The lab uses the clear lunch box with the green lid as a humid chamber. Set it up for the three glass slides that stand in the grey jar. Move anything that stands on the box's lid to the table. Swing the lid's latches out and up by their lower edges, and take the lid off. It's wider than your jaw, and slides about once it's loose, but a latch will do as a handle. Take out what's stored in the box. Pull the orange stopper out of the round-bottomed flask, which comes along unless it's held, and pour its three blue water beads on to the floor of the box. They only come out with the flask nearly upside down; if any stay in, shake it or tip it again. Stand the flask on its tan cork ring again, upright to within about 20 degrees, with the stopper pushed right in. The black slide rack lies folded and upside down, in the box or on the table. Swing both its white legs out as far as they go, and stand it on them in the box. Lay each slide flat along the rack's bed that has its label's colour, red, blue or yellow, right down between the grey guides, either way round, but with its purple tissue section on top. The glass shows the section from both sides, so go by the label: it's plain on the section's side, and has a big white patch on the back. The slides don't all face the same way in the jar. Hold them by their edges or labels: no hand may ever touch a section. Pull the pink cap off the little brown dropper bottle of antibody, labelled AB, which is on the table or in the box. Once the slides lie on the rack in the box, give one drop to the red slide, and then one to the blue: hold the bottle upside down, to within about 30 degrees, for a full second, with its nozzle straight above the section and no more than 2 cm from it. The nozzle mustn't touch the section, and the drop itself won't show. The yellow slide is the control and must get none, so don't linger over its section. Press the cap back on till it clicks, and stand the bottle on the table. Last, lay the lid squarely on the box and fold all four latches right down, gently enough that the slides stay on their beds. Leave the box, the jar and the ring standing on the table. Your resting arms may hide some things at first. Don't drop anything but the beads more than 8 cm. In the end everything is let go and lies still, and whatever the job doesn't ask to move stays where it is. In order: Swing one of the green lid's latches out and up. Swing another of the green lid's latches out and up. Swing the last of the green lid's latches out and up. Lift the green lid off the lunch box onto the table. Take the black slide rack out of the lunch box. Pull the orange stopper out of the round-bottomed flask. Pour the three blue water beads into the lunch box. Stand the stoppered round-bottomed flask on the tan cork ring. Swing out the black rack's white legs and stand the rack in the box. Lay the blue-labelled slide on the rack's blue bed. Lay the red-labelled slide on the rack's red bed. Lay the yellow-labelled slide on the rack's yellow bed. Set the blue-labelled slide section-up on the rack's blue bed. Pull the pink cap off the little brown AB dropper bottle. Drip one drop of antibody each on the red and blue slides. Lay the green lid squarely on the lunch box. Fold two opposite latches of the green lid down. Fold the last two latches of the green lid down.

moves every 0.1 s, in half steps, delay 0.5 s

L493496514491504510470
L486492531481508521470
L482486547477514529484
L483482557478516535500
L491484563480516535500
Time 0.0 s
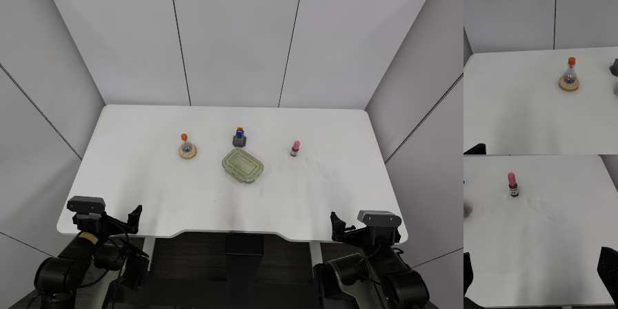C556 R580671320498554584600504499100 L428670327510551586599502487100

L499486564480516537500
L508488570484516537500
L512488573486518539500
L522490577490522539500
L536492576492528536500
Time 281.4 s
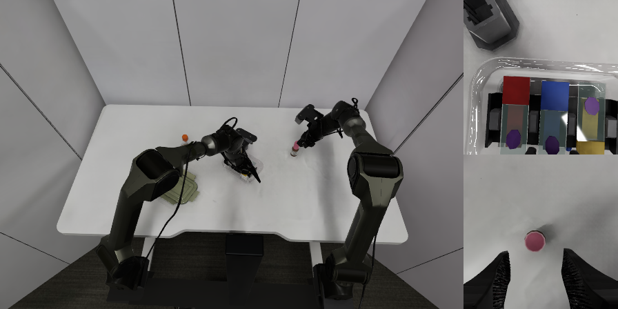C556 R565704404467591525564502577039 L507719381512598516581500441021

hold
L500500500500500500496
L500500500500500500490
L500500500500500500495
hold
hold
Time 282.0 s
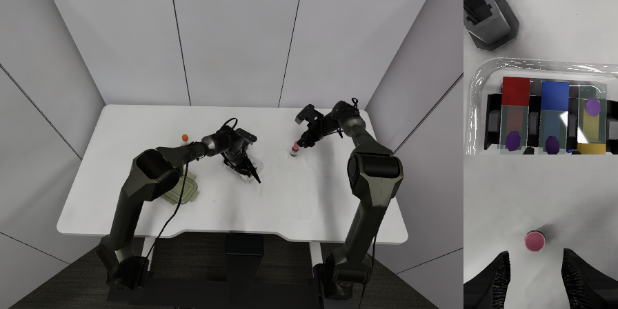C556 R565704404467591525564502577039 L507720381512598517581500441028

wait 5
L500494500
L500488498
L500482498
L500478498
L500462498
L502446500
L502436500
L502432500
L500450500
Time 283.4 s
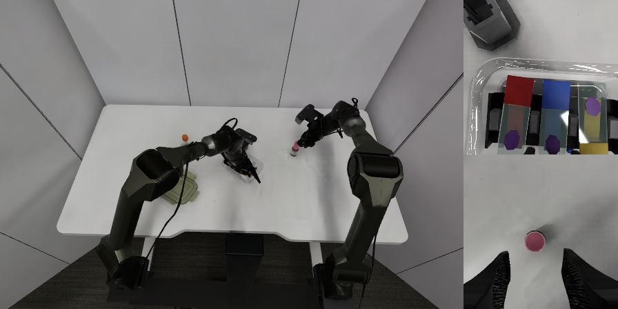C556 R565704404467591525564502577039 L507720381512598517581500441023

L500468498
L500480498
L502484498
L502484500
L502484500
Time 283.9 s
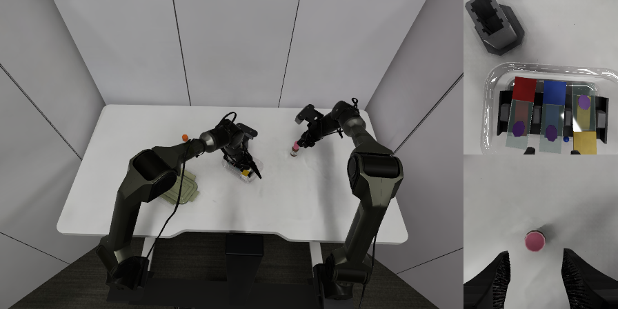C556 R565704404467591525564502577039 L507712381511598517581501442023

L502488500
L502492500
L500496500
hold
hold
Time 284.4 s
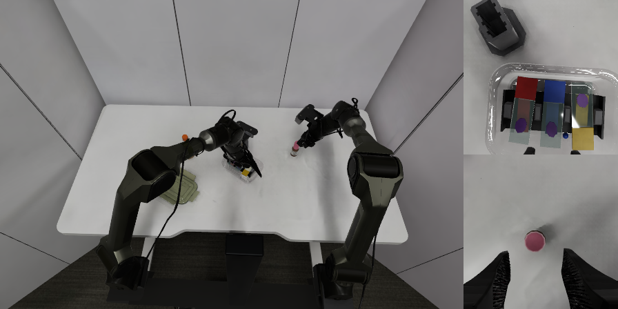C556 R565704404467591525564502577039 L507710381511598517581501442023

hold
hold
R492516504
R488530509
R486532509
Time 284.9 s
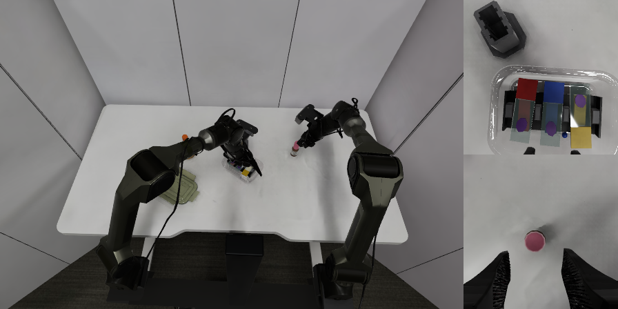C556 R565704404467591525564502577039 L507708382512598517581501442023

R484532505
R480528501
R480526499
R482524499
R484522499
R484522499
R482522499
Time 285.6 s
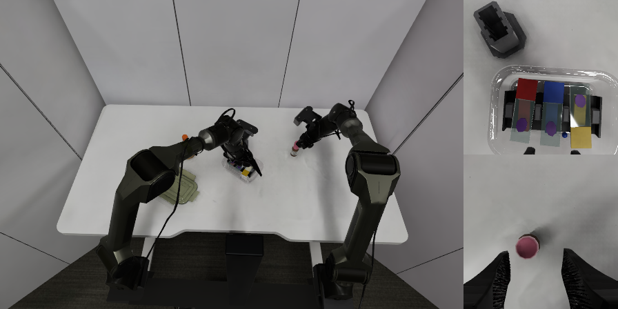C556 R565708406469591526564500576039 L507708382512598517581501442023

R484520497
R486512495
R488508495
R488506493
R488506493
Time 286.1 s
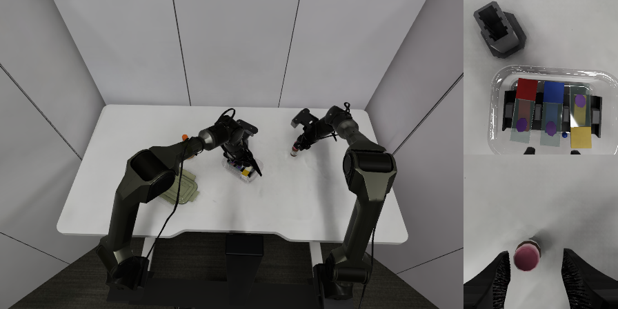C556 R563712407469591526564500576039 L507708382512598517581501442023

R488506495496498502469
R492504494496498502469
R496502496498500502483
R498502496498500502489
R498502498498500500489
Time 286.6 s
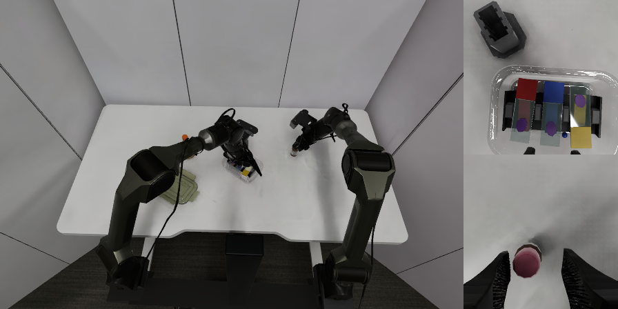C556 R563713407469591526564500577039 L507708382512598517581501442023

R498502496498498500489
hold
hold
hold
hold
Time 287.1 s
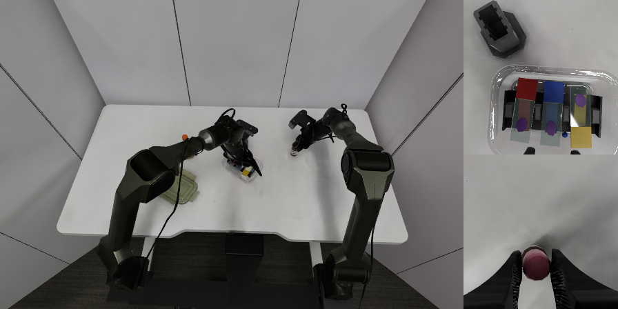C556 R562714407468591526564501577021 L507708382512598517581501442023

L512490497499490490522
L522482493499480478522
L532474492498470468511
L536468494500466464500
L534466496498464464500
L532466496498464462500
L530466496496462462500
L530464498496462462500
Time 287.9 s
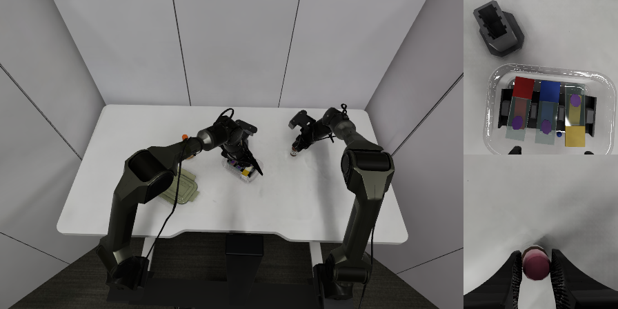C556 R561714407467591525564502577021 L509707380516597517584496446043

L526462501496462464500
L524460501494464464500
L522458499494464462500
L520458499494464462500
L516458501492464462500
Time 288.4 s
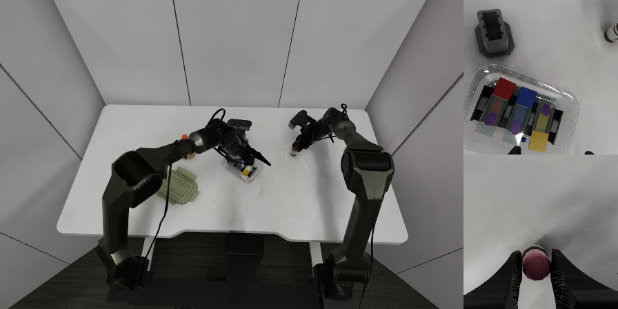C556 R561714407467591525564502577021 L515701379534591522591474467044

L516458501492464462500
L512458501492466462500
L510456503490464462500
L506456504490466462500
L504456504490466462500
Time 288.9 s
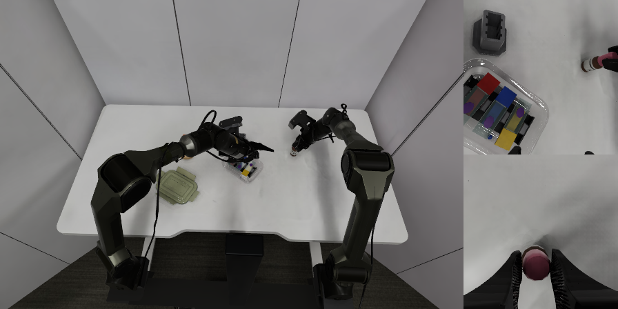C556 R561714407467591525564502577021 L518693379548583530588452492044

L500456504490466462500
L496458506490466464500
R498472500 L494458506490466462500
R496444498500502502490 L492458506490466462500
R476426497501506510490 L490460507490470464500
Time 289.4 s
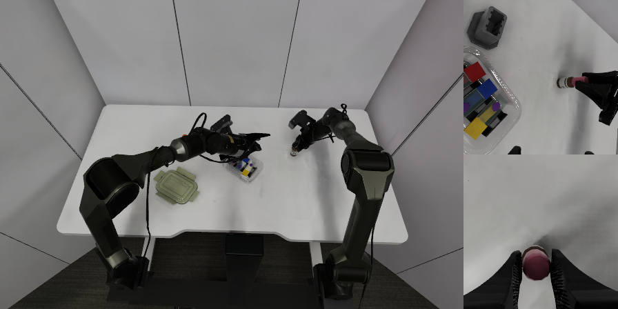C556 R561714407467591525564502577021 L520684379558572538573433515044

R458414496503510520490 L490462507492472466500
R454420498505510522490 L490470505495478474500
R440426497503512528490 L488472507495478474500
R432430495504514532490 L486472505493476472500
R436438495504514530490 L488474505493480474500
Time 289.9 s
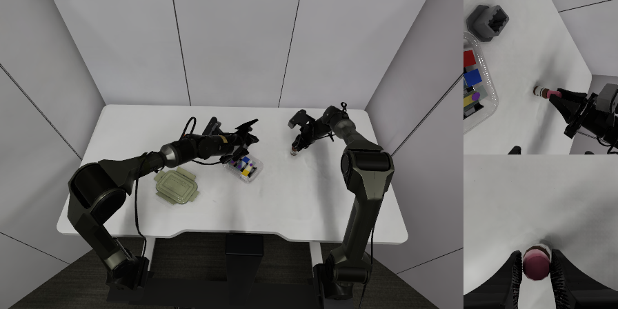C556 R560712406467591523563504578021 L518676381564560548549420535044

R435438489502514532490 L484472505493478474500
R433436487500516534490 L482472505493478472500
R441442489500514530490 L482476505495480476500
R441436489500514532490 L480476505495480474500
R437432487498516536490 L476476505494478470500
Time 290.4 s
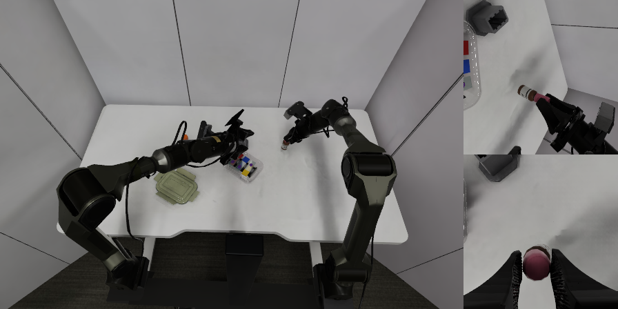C556 R550700405455586525566514574021 L515670382565551556527415546044

R447438489500514532490 L480478505497482474500
R447432487498514532490 L478474505497482474500
R445428487498516534490 L474474505497480472500
R455436488498514530490 L476478505497482476500
R453432486498514532490 L470478508495480474500
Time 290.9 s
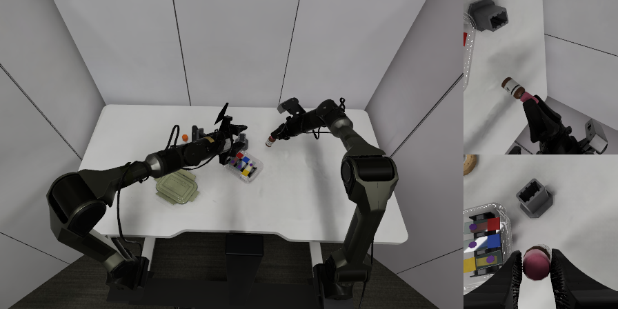C556 R536691402440576527567529568021 L510666383564544563505416554044

R451426484496516536490 L464476508494476470500
R463434490498514530490 L470480508495480474500
R461428488496514532490 L468480508497480474500
R461424484494514534490 L466482506497480474500
R469436488493514528490 L472484505497482480500
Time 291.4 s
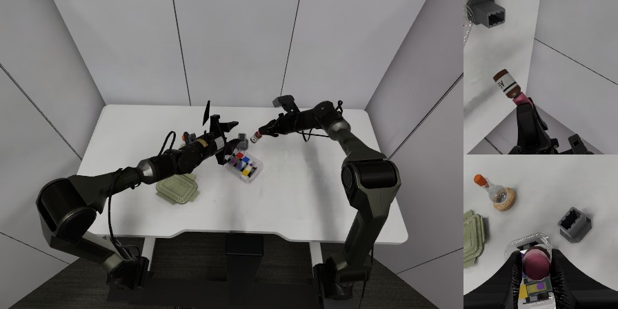C556 R525681399428563528564545562021 L505662383562536570484419556044

R471436487493512528490 L482488507499488488500
R475438487495512526490 L492492504500494494500
R479440487495512526490 L498496502
R483446489497510522490 L500496502
R488452493497508520490
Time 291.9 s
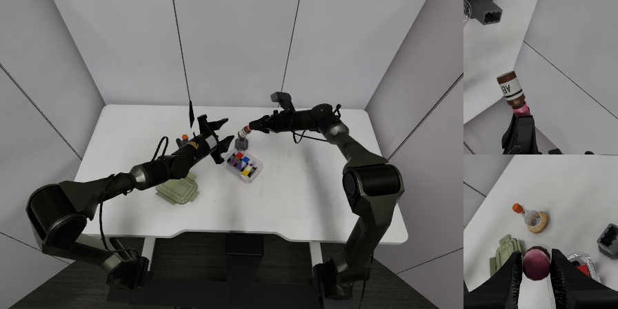C556 R516671396418549531557561555021 L498658384557529577463425555044

R492458494497508516490
R494462494497508514490
R496464494499506514490
R496464494499506514490
R498464494499506512490
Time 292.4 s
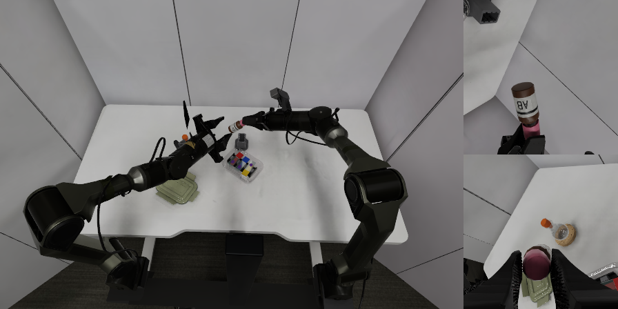C556 R510663393414537534550571549021 L497657384555528579458428555044

R496466492499506512490
R500470494500506508490
R502476498500504506490
R504480500502504504490
R504480500502504504490
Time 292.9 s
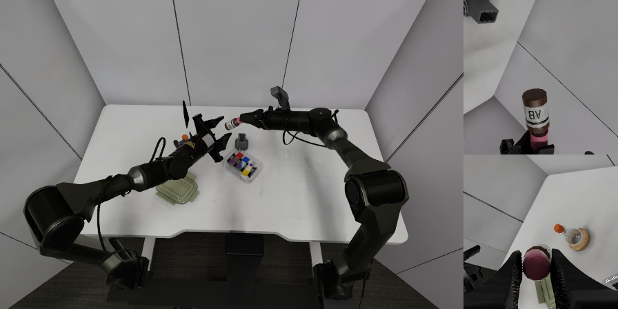C556 R508659392412532535545577546021 L496657385555527579457428554044

R504480500502504504490
R504480500502504504490
R504484500
R504490500
R502496500
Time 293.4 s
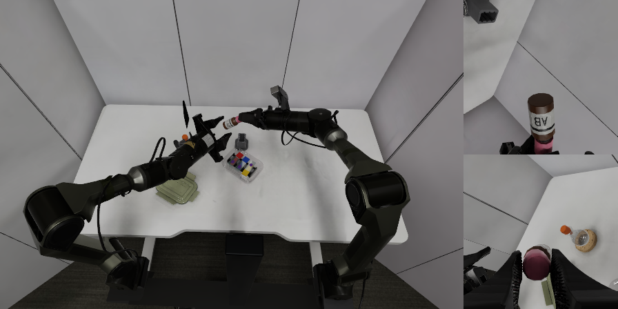C556 R507657391411530535544578544021 L496657385555527579457428554044

hold
hold
hold
L509506516
L517512527
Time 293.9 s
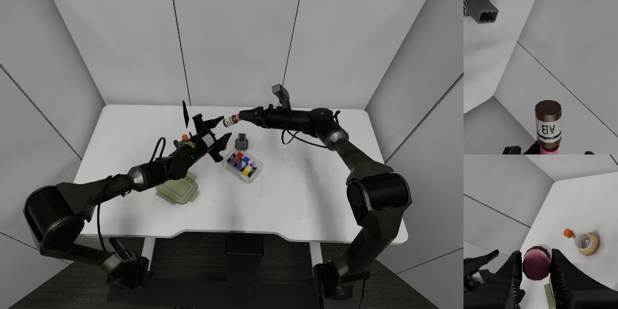C556 R507655391411528536543578545021 L496657385555527579457428554044

L518514529
L514512529
L509510528
L507508526504500502500
L507506522
L507504520
L507504520
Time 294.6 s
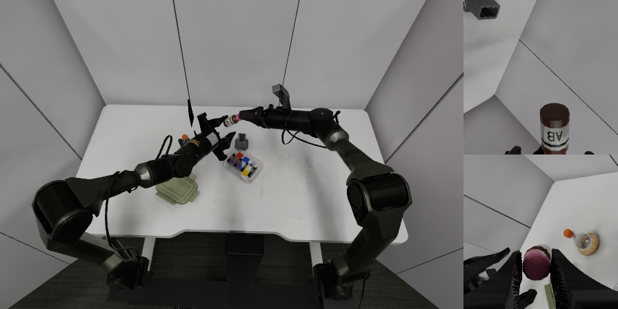C556 R507655391411528537543579545021 L500659387556527578457428555044

L505504520
L503504518
L501504514
L499502510
L496500506
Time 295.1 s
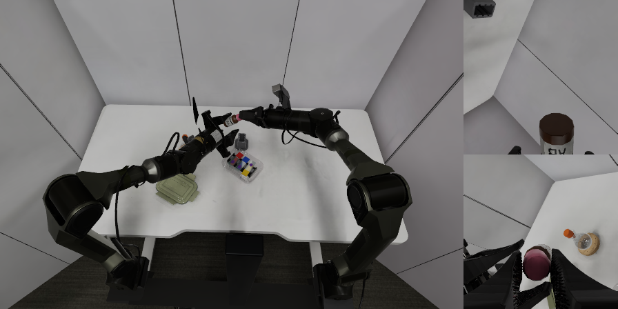C556 R507655391411528537543579545021 L502660391556526578458428555044

L496500506
L496500506500498502469
L496500506500498502469
L496500504500498502482
L498506500498500500488
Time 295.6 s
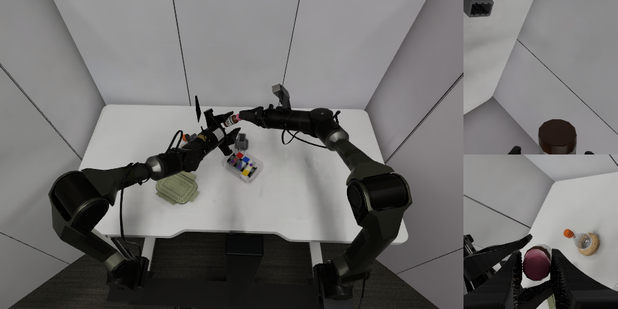C556 R507655391411528537543579545021 L503661393556526578458428555044

L498506500498500500488
L500506500498500500488
L500506498
L500506498
L500504498
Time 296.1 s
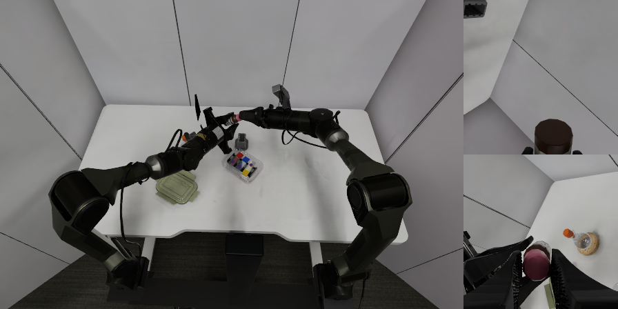C556 R507655391411528537543579544021 L503660394555526579458427553026

L500504498
L500504498
L500504500
L500504500
L500504500
L500504498
L500504498
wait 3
R510494501494504500490
R518490501488506501490
R524486501482510501490
R528482503478514499490
R530480504474518499490 L496500502
R530478506470522500490 L494500504
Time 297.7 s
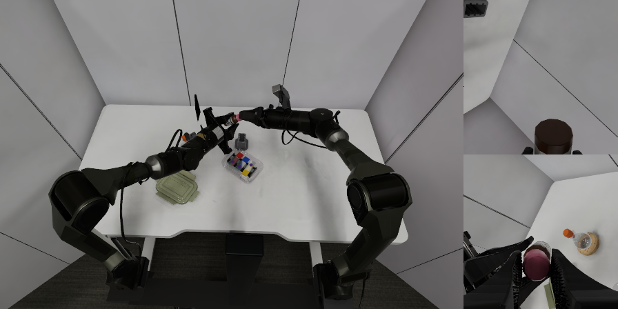C556 R508655391411528537543579544021 L503660394555526579457427553026

R524488507466524500490 L500496502
R522496507462524500490 L504492500
R522500509462526500490 L504490500
R520502509462526498490 L504490500
R522500509464524498490 L504490500
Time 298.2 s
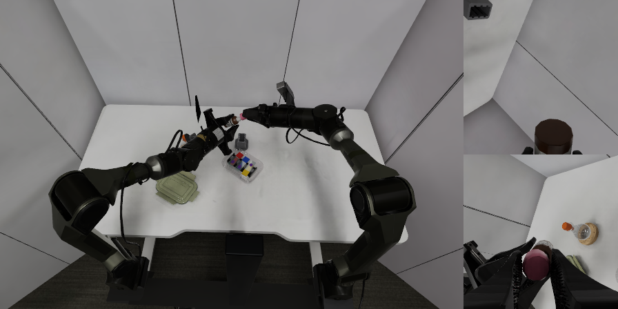C556 R511653391414533538545585528020 L502661394555527579458427554026

R522498509466522498490 L504490500
R520498505478514497490 L504490500
R520500501488508499490 L502492500
R520502503496504498490 L502492500
R524500505 L500494502
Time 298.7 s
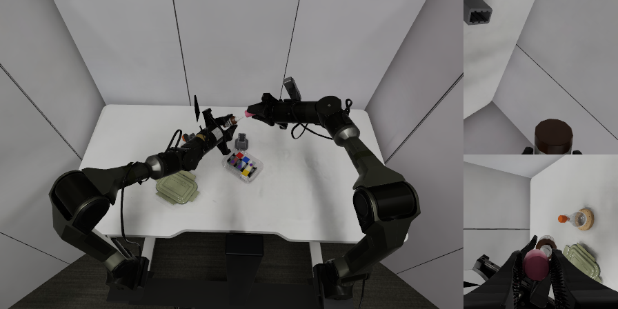C556 R514650391419543541546589498020 L502662394555528579458427554026

R522498505 L500494502
R518498505 L498496502
R512500505
R508504506
R508506506
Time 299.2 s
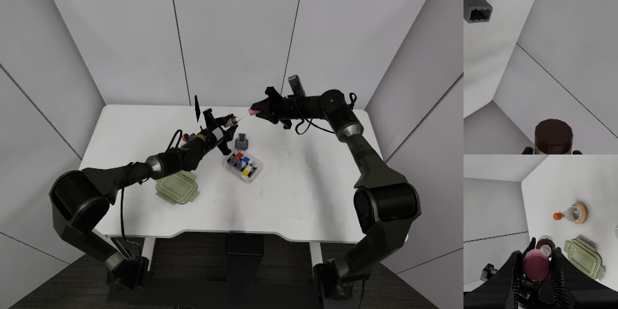C556 R517649391422548540546588484020 L502661394555527579458427554026

R508506506
R506504504
R504504504
R502504502
hold
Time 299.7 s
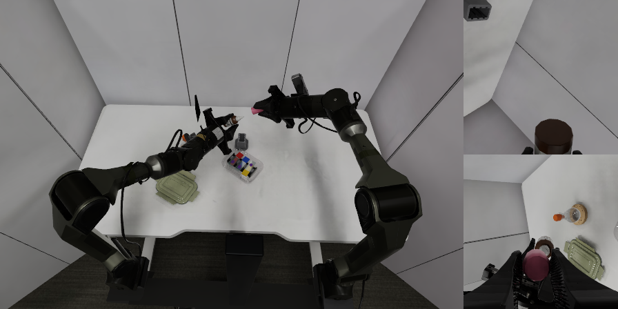C556 R519648391422548541545588484020 L502661394555527579458427554026

hold
R514530507501508488490 L500502500509504510490
R527558511503514478490 L500504498515510521490
R523552511503514480490 L500504498515508519490
R524558509505514476490 L500510498515510525490
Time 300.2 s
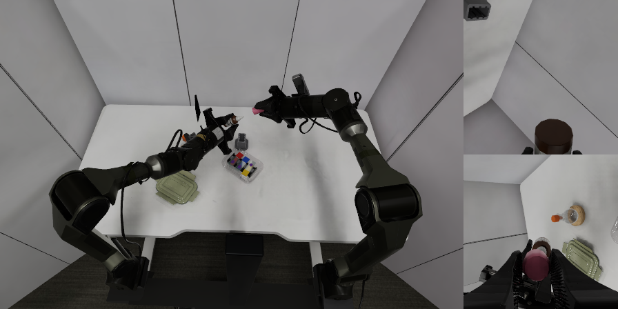C556 R519648391423548541546587484020 L503661394555527579458427554025

R528564507509514472490 L498514496518512529490
R526558505509512476490 L498516496515512527490
R534562504511512471490 L500520496518514529490
R540566502514512465490 L500522494520516533490
R530550500513508471490 L500520494515512527490
R532550498516508469490 L500522494516512529490
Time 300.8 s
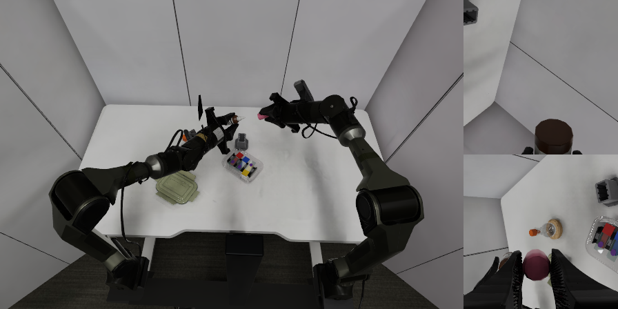C556 R525658393433557548556581481020 L503660394557525578468419549025

R536552496520506467490 L498524494518514533490
R540554492526504461490 L498528494522518539490
R540550492530500458490 L498532492524520541490
R533540488532496458490 L497534490524520543490
R527532487534492460490 L499536490522520543490
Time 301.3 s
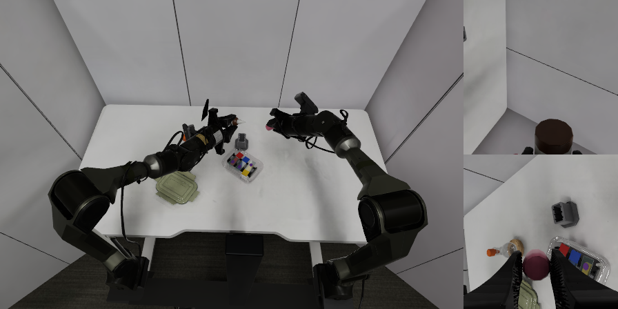C556 R532670393450566557570569482020 L503661393560525576487409540025

R517524481534486464490 L497536490522520541490
R509520478536482466490 L497540490522520541490
R497514472537476470490 L495544488522520543490
R488510469537474472490 L495544488522520543490
R476504461537468474490 L493544488522522543490
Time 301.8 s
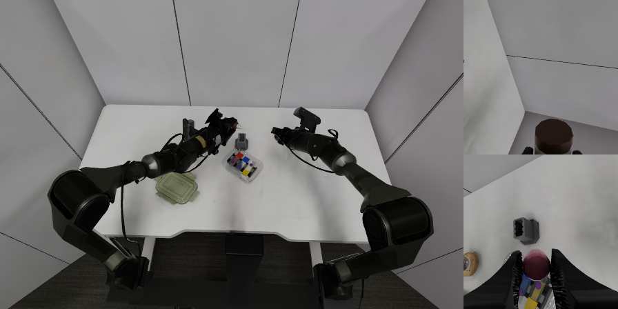C556 R541681391469566568587549492020 L503664392563527573513404524025

R470502455537466476490 L491544488522522541490
R461500446535462482490 L491546488520522541490
R455500440535460486490 L491546486520522541490
R448500431532458490490 L491546486520522541490
R446500425530458494490 L489548487520522541490
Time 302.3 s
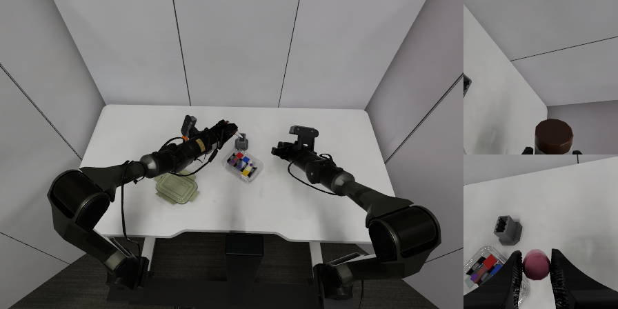C556 R542685385472556578595529512020 L503668390566531569539408503025

R461498446520470497490 L490540491514516529490
R461498444518470499490 L488540491512514529490
R459498434516468501490 L487540489514516529490
R463500438514470501490 L490536491511514527490
R462500430514468503490 L488538491511514527490
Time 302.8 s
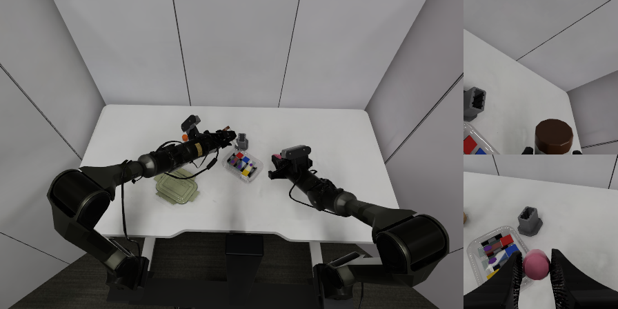C556 R535686374458543580590512541020 L502674387568537563560422481025

R460500422512466505490 L486540491512516529490
R462500424510468507490 L486540491511514527490
R466498424510470507490 L483544489514518531490
R468498424508470508490 L481548487516520535490
R477498443506478506490 L477550485516524539490
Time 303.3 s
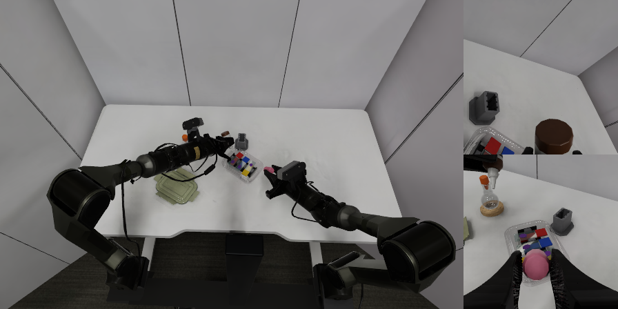C556 R529687362442535574580504560020 L501679385569541560569437465025

R486498467502486504490 L475552485518524541490
R491498484502492504490 L473554485518524539490
R493498490 L471554485516524539490
R496500492 L478542491510516530490
R500504492 L480538491509514526490
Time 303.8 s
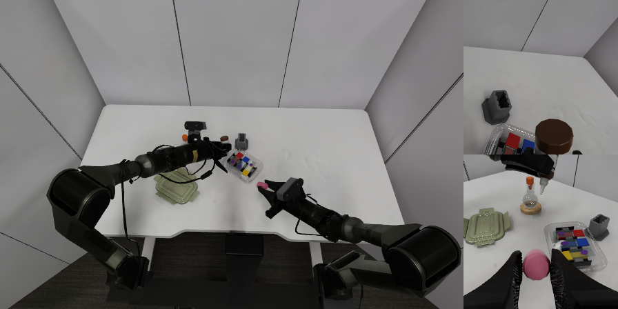C556 R522687348428528563566502575020 L498684383568547556573455449025

R500506494 L478536493507512524490
R500504496 L478538493507512524490
L480534495505508520490
L482532493505508518490
L480530495505508518490
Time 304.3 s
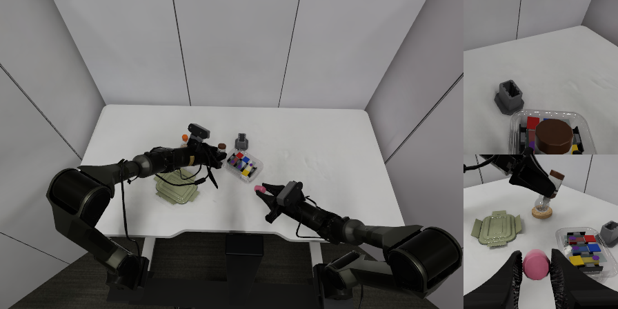C556 R521686345425526560563502578020 L495690380566555550570479431025

L480532495505508520490
L480532495505508520490
L484528495503506514490
L486524499501500510490
L488520501498498506490
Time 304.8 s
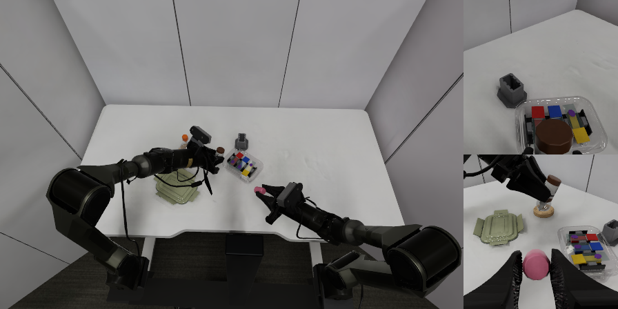C556 R521686345424526560562502578020 L492694379565559548565491424025

L490518501496496506490
L490516501496496504490
L490516501496496504490
L492514500
L494510500
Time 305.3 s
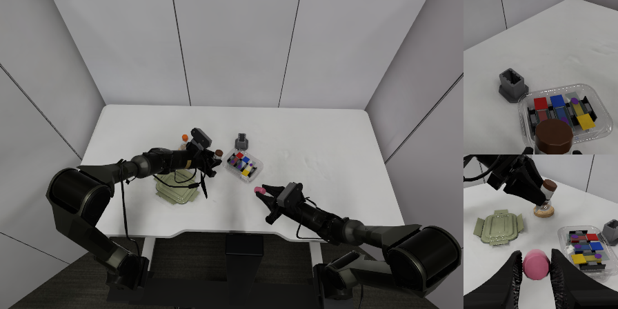C556 R521686345424526560562502578020 L491696378564562546560498420025

L496504500
hold
hold
hold
L527500511502504492490
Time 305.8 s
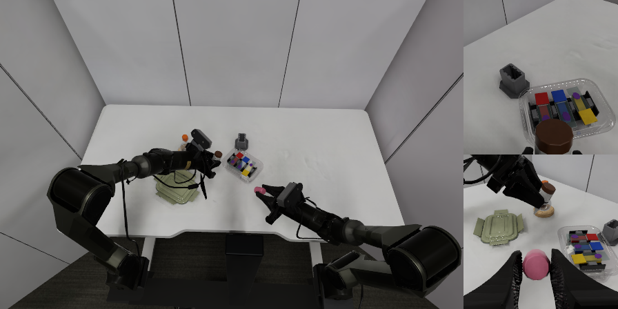C556 R521686345424526560562502578020 L490698378562564546560499420025

L553502519505508482490
L568498533511508477490
L570488536515506477490
L562482535517504479490
L552480529515504481490
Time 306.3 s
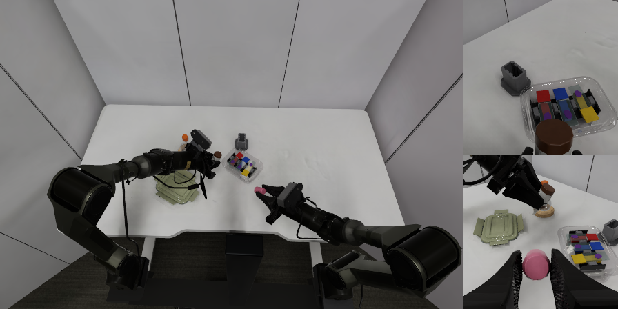C556 R521686345424526560562502578020 L489698378561564546561499421025

L539482520513504485490
L533482518513504487490
L529482519513502489490
L527482519514502491490
L525482517512502491490
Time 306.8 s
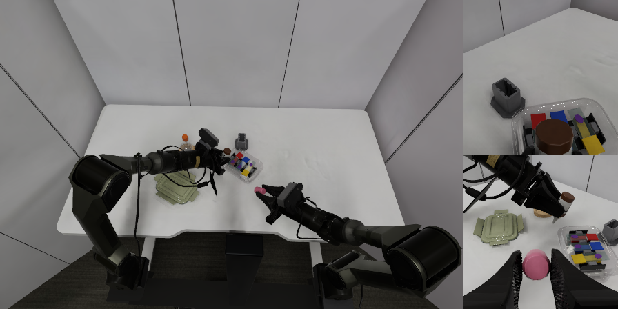C556 R521686345424526560562502578020 L499701384568555548561495421025

L525482517512502491490
L525482517512502491490
L525482515512502491490
L520480509510502491490
L518480505508504494490
